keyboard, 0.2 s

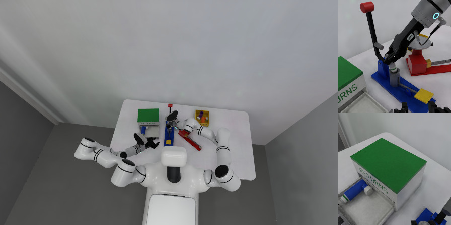R -7 1252 635, -40 79 46, 74 -1 67, 21. L -97 1229 478, 59 61 53, 67 0 -74, 39. Camera 1379, 0 86 51, 100 0 0

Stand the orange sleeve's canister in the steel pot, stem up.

R> d3 f3 s4 i4 j3 x12
